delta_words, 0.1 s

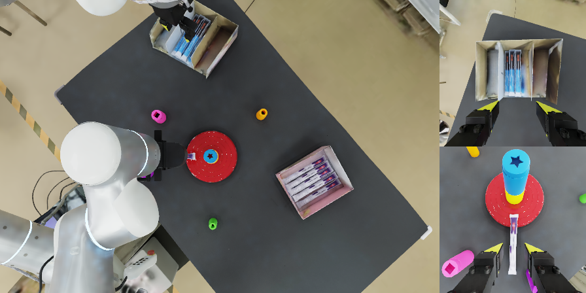R -155 746 11, 14 99 1, 1 0 -100, 34. L -118 692 365, 0 100 0, 86 0 -51, 59. Camera 845, 0 100 5, 100 0 0

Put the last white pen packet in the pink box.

R left 7 down 15 near 1 tipaway 0 open 1 L right 0 open 1
